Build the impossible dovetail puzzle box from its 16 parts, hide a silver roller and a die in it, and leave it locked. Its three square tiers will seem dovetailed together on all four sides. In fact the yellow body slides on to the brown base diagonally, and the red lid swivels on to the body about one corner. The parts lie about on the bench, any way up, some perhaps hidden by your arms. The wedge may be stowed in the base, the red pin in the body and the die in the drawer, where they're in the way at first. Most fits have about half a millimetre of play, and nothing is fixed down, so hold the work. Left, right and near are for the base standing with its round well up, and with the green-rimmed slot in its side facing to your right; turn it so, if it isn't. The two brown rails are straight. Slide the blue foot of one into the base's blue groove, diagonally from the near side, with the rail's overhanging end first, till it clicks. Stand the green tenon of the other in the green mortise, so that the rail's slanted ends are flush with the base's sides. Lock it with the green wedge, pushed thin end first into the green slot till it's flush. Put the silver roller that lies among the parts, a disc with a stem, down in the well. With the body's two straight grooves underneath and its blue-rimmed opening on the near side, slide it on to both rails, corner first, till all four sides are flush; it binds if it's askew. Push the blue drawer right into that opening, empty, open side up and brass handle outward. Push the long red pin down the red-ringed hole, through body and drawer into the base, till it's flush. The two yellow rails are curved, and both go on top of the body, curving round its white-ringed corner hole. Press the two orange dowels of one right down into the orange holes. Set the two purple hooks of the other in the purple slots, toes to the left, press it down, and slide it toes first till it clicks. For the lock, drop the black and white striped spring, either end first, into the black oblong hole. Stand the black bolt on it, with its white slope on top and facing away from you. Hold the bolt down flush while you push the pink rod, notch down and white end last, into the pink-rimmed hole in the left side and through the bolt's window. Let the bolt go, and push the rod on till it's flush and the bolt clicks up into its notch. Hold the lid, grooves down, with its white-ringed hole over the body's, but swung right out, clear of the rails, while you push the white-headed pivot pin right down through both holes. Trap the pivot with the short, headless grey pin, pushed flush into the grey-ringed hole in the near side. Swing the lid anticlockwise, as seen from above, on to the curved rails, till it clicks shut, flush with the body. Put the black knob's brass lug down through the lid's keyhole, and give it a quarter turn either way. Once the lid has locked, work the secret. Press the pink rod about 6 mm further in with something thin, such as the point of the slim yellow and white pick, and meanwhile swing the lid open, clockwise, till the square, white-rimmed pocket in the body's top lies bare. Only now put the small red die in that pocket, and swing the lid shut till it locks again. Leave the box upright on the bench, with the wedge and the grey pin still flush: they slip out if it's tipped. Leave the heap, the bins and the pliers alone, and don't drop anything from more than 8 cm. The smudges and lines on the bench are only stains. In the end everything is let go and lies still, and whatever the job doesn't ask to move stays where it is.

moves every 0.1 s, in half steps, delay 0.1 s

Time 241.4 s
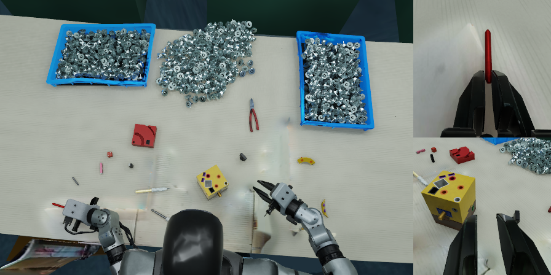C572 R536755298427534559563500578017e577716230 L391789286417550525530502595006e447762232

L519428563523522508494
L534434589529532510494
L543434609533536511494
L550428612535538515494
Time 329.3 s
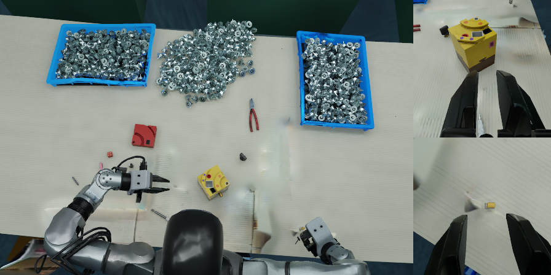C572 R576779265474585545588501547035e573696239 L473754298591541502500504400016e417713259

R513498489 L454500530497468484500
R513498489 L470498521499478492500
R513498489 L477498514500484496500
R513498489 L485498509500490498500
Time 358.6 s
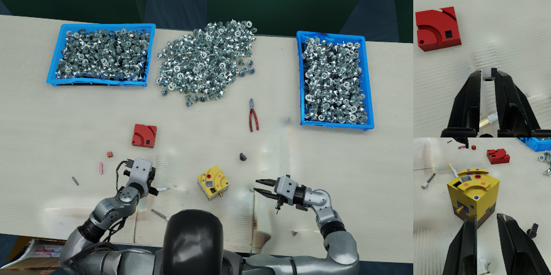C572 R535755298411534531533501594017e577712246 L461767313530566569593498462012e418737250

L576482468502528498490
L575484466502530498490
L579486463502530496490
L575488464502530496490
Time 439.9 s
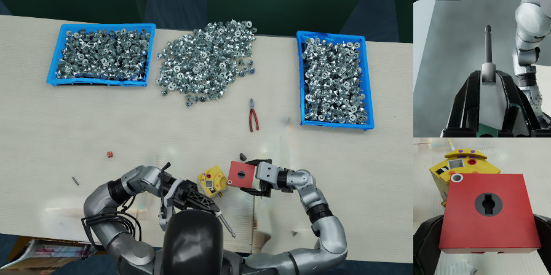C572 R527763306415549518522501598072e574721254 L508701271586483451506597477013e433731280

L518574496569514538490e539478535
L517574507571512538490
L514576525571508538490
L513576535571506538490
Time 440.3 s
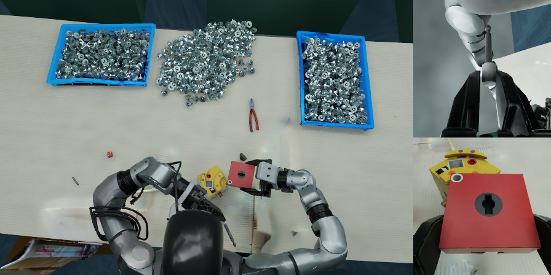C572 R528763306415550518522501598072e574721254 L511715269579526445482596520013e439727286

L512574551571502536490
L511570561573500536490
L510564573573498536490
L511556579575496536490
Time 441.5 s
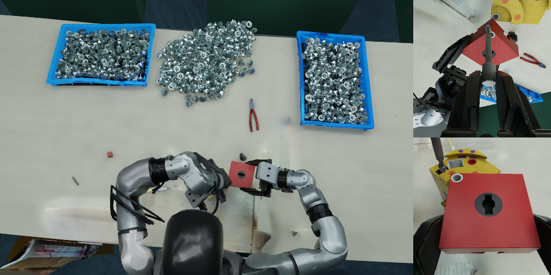C572 R528763306415550518522501598072e574721254 L516743299542588521446506584013e456712292

L507484511508498499490e502474498
L507484507
L508486503
L508482503
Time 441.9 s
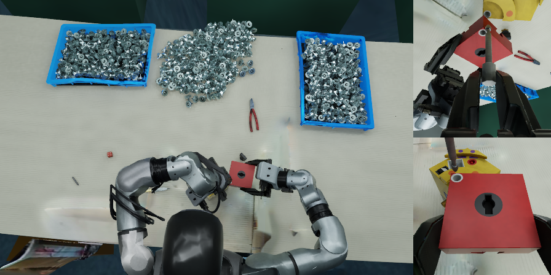C572 R528763306415550518522501598072e574721254 L516743301540588525445501584013e457710292

L508482503
L508482503
L508482503
L508482503
L508482503
L508482503
L508482503
L506486503
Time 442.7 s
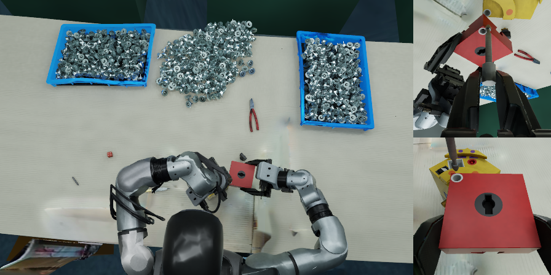C572 R528763306415550518522501598072e574721254 L516742301540588525445501584013e457710292

L504490502
L502494500
L502496498
L502496498
L502496498
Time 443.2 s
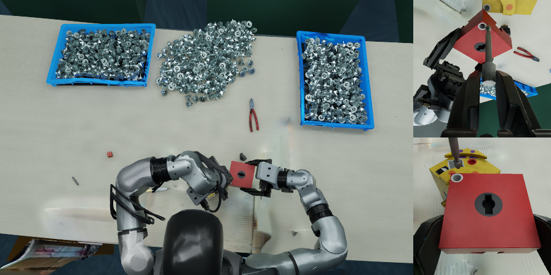C572 R528763306415550518522501598072e574721254 L516741302541588526445501583013e457709292

L502496500
L500496500
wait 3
R496504500
R492508503
R492508503
R490508501
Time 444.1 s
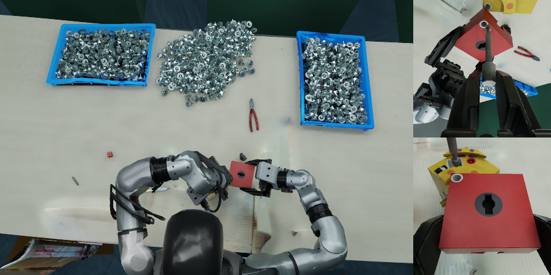C572 R527764306415550518522501598072e574722254 L516741302541588526445501583013e457709292

R492510503
R492508503
R494504502
R496500502
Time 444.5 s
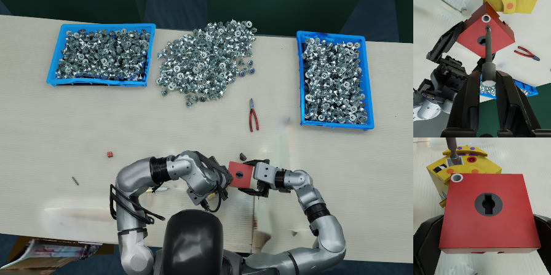C572 R526765306415550518522501598072e574723255 L516741302541588526445501583013e457709292

R496500500
R496500500
R496500500
R496500500
R496500500
R496500500
R496500500
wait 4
L502506500
L502510500
L504512502
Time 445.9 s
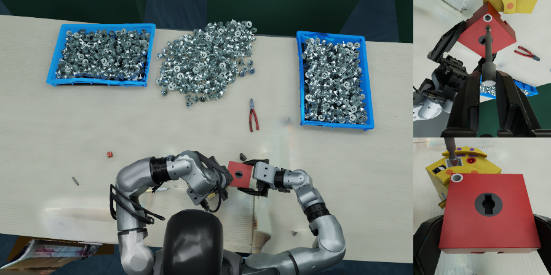C572 R526765306415550518522501598072e574723255 L516741302541588526445502583013e457709292

L504514502500498502490
L504516502
L502518502498498504490
L500514502
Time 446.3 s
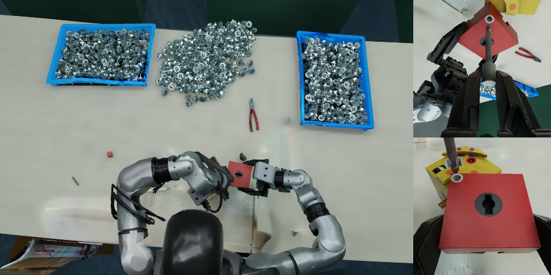C572 R526765306415550518522501598072e574723255 L517742302541588526444502583013e457710292

L500510500
L498506500
L500506500
L500506500
L500504500
L498504500
L498504500
L500506500
L500506500
L500504500
L498504500
L500504500
L500504500
L500504500
L500504500
L500504500
L498504500
hold
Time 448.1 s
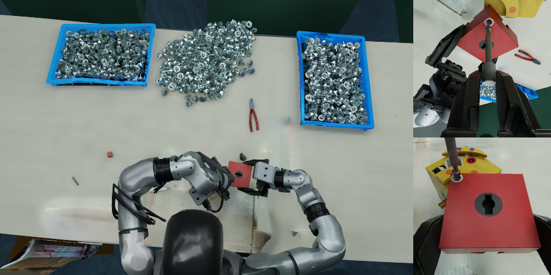C572 R526765306415550518522501598072e574723255 L517744302540588525444501583013e458711292

hold
L496502500502500498490
L494502499
L496500498
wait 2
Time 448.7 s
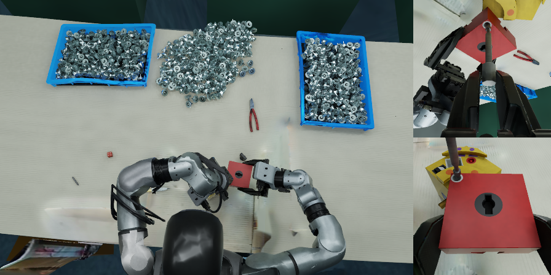C572 R526765306415550518522501598072e574723255 L517744302540588526444501583013e457711292

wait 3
L500502500
L502504500
L502506500
L502506500
L500508498
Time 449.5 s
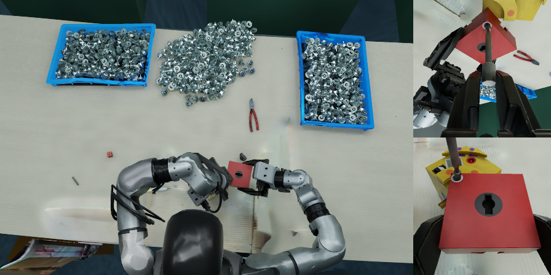C572 R526765306415550518522501598072e574723255 L517745302540588526444501583013e457712293

L500508498
L500510500
L500512500
L502514500
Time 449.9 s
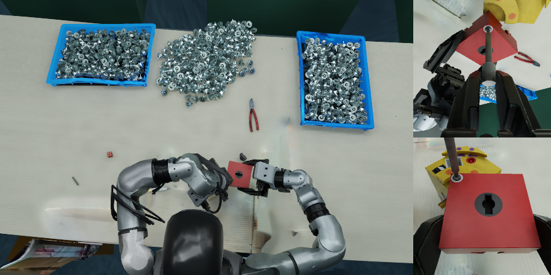C572 R526765306415550518522501598072e574723255 L517746302540588526444502583013e457713293

L502510498
L502510498e498498500
L502512498
L500514500
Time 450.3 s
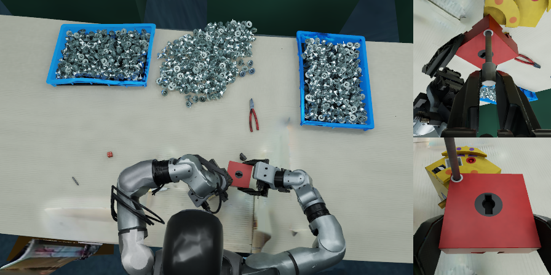C572 R526765306415550519522501598072e574723255 L517748302540588526444502583013e456714293

L500510500
L500512500
L500514498
L500516498
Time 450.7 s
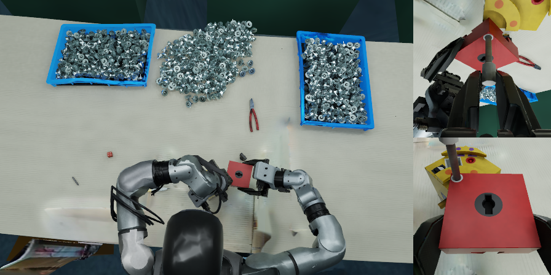C572 R526765306415550519522501597072e574723255 L517750302540588526444502583013e456715293

L500512498
L502512500
L502514498
L500516498
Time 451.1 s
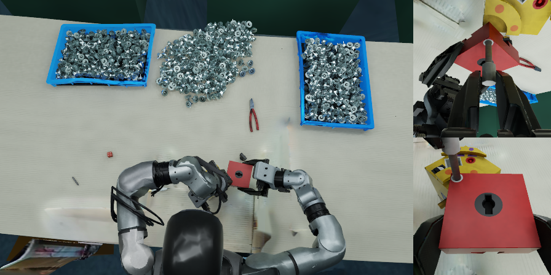C572 R526765306415550519522501597072e574723255 L517752302540588526444502582013e456716293

L500512498
L500512498
L500514498
L502516498
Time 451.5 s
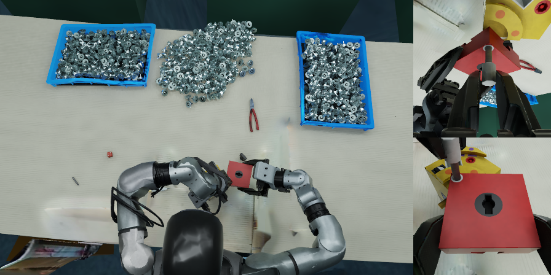C572 R526765306415550519522501597072e574723255 L517754302541588526443502582013e456718292

L502512498
L502512498
L500512500
L500516500
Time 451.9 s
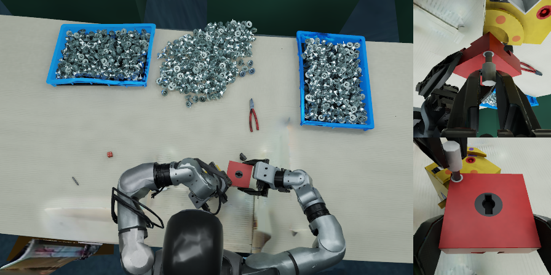C572 R526765306415550519522501597072e574723255 L517756302540588526443502582013e456719292

L500512498
L500512498
L502512498
L502516498
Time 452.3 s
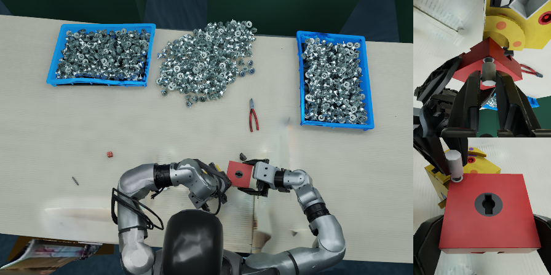C572 R526765306415550519522501597072e574723255 L517758302541588526443502582013e456721292

L500514498
L500508498
L500504498
L500500500
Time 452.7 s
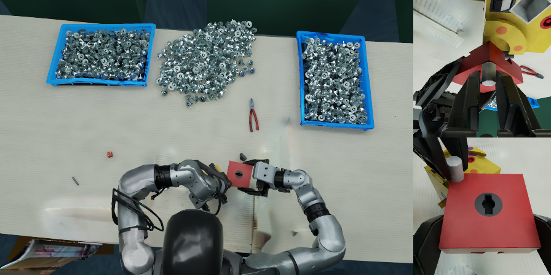C572 R526765306415550519522501597072e574723255 L517759302541588526444501583013e456722292

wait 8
L500508500
L500508500
L500508500
L500508498
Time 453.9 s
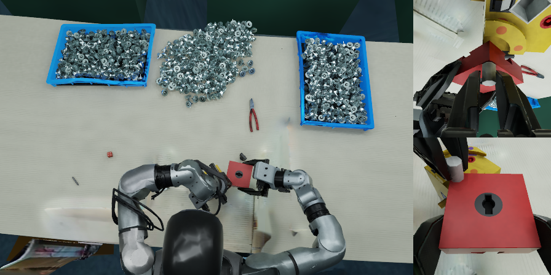C572 R526765306415550519522501597072e574723255 L517759302541588526444501583013e456722292

L500506498
L500506498
L500500500
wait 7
L500498500
L498498500
L498498500500500500514
L498498500502500500510
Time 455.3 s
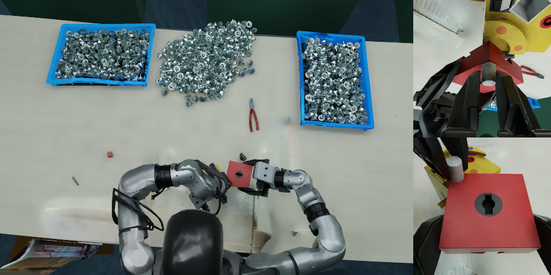C572 R526765306415550519522501597072e574723255 L517759302540588526444501583013e456722292

L498498500502500500507
R502502502
R502502502
hold
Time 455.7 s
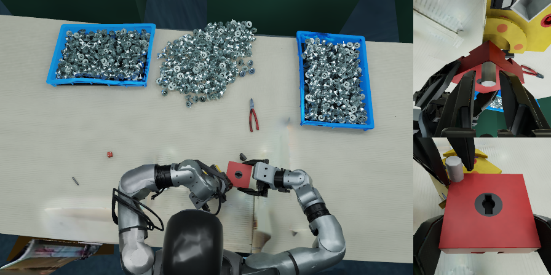C572 R526765306415549518521501598072e574723255 L517759302540588526444501583022e456722292

hold
hold
hold
hold
R502502502500502498514
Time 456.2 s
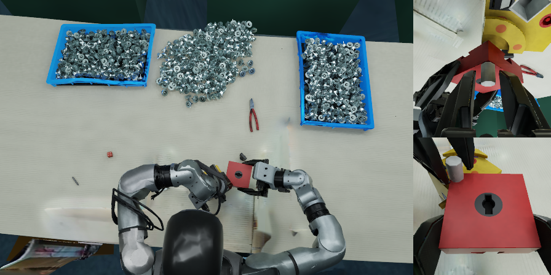C572 R526765306415549518522501598072e574723255 L517759302540588526444501583022e456721292

R502502502500502498511
R502502500500500498509
R504504500
R504504498
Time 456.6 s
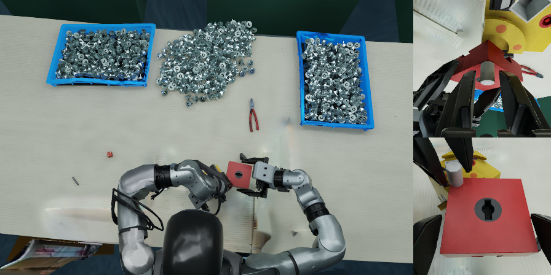C572 R525764306415549519522501598081e574723255 L517759302540588526444501583022e456722292

R504506498
R506506498
R506506498
R506506498
R506506498
R506506498
R504506498
R504506498
R502506498
R502506498
R502504498
R502504498
R502504498
R502504498
R502504498
R502504498
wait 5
R522488496 L498478500
R543476490 L494454501
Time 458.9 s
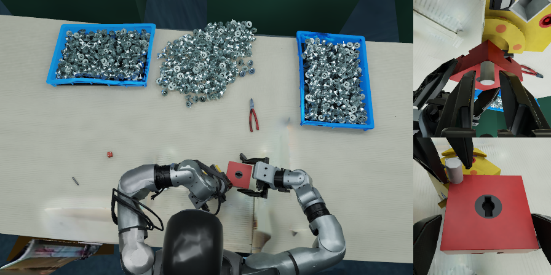C572 R526765306416550518522501598081e574722255 L517758302540588527444501583022e455721292

R553462486 L474450498481488488500
R547454486 L455462494462476477500
R524452470508512523500 L441478491447466466500
R504450455516526543500 L447484484444464461500
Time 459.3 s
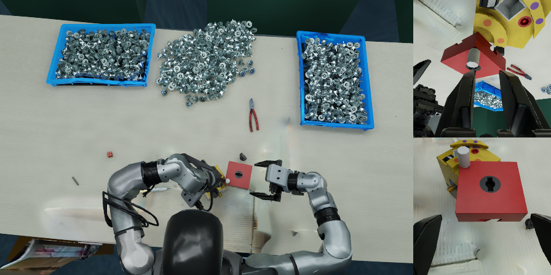C572 R536760302416550520524502597081e576717250 L508752302545587518434519573022e446719289

R489456469515520537500 L449490488444460459540
R484460497516508523500 L457490490446460458540
R489476511511502509500 L465492491446460458540
R497490506504502504500 L471496490446460458526
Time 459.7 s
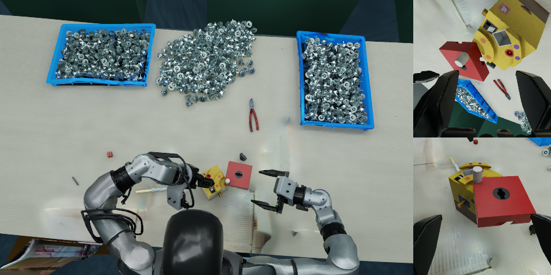C572 R535756297412536529532501595081e577714244 L499752301560580505427551546061e433723283

R498492504 L477500492446460458514
R500494504 L477500494446460458505
R498494504 L482502498446458458500
R498494502 L482504498444458459500
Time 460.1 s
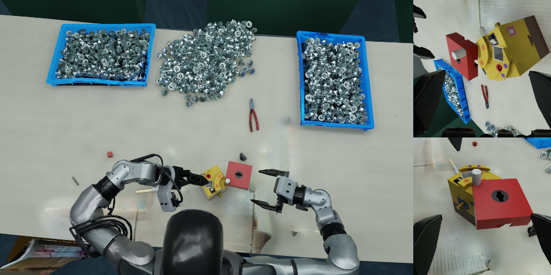C572 R535756297412536530532500595081e577714244 L494754299576565497435576507081e425726274

R498494502 L484506499444456459500
R498496502 L482508502444456461500
R500496504 L484510501444456461500
R500496504 L484512501444456461500
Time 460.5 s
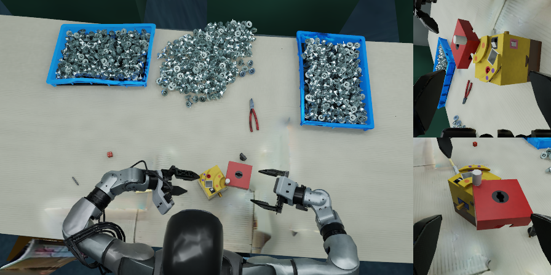C572 R535755297411536530532500595081e577714244 L491757298589545501458584465081e421729266

R500496502 L484516499444454461500
R498496502 L484518501443454463500
R498496504 L490522501443456463500
R500496504 L494524499443456463500
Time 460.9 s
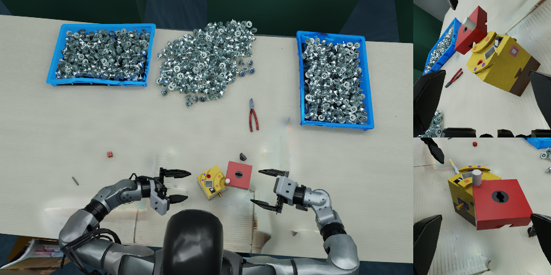C572 R535755297411536530532500595081e577714244 L488760298596524515494569428081e419732259

R500496502 L500530496443456463500
R500496502 L503534494441456463500
R500496502 L515538491441458463500
R500496504 L519544490441458463500
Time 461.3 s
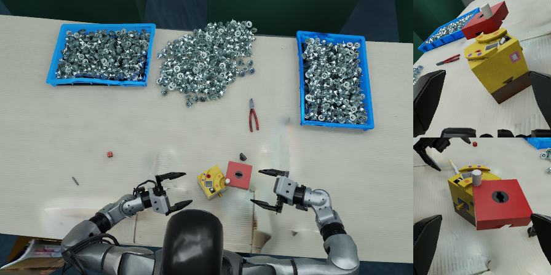C572 R535755297411536530532500595081e577714244 L488765297594512532524544413081e419736255

R500496504 L525544490447462468500
R500496504 L527544488454468474500
R498496502 L523536486466478481500e520538472
R498496502 L517528487473486486500e516528477
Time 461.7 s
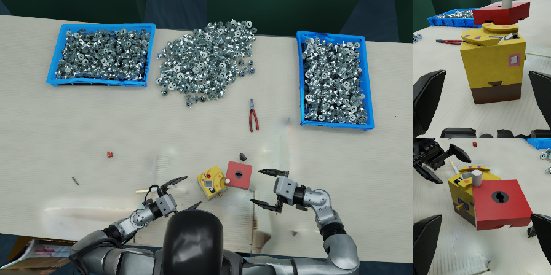C572 R535755297411536530532500595081e577714244 L493771297587506550549511413081e422744251

L507520491483492493500
L505512494490496497500
L505508490494498499500
L503508490
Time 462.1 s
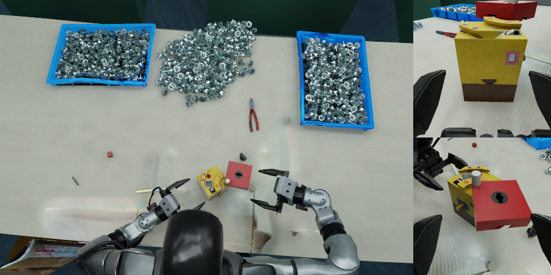C572 R535755297411535530532500595081e577714244 L494774297584506554554502416081e424747249

L501506488
L503504488
L503504488
L503504490
L503504490
L503504488
L503504490
L503504490
L503504490
L503504488
L503504490
L503504490
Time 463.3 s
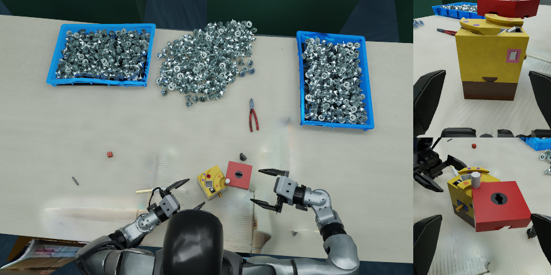C572 R535755298411535531533500595081e577714244 L494774297584507555555501416081e424747249

L503502490
L503502490
L503502490
L503502492
L503502492
L503502492
L503502494
L501502494
L501502494
L501502494
L501502494
L506502498
L508502501498504500500
L512502505
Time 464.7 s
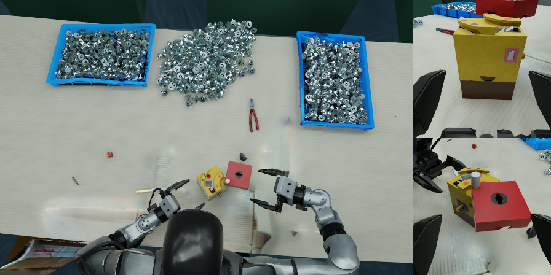C572 R535755298411535531533500595081e577714244 L494774296584507554554501416081e425748249

L511502507
L508506505
L504504504
L504504502
